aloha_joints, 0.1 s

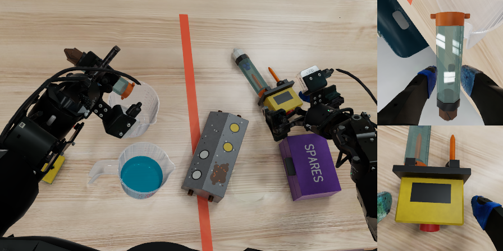R joints 24 18 -13 38 8 26 -11, 395 -187 30, 64 28 -71, 40 -92 0, 89. L joints -43 -54 70 78 44 -17 -6, 395 188 140, 66 -30 -68, -45 56 -69, 27. Camera 1 202 865, 37 -20 -91, -8 -98 18
[-0.749, -0.938, 1.215, 1.356, 0.772, -0.296, -0.112, 0.29, 0.427, 0.312, -0.227, 0.657, 0.146, 0.455, -0.197, 0.97]

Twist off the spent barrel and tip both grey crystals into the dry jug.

[-0.729, -0.952, 1.249, 1.484, 0.884, -0.341, 0.053, 0.00, 0.420, 0.311, -0.224, 0.671, 0.150, 0.452, -0.215, 0.97]
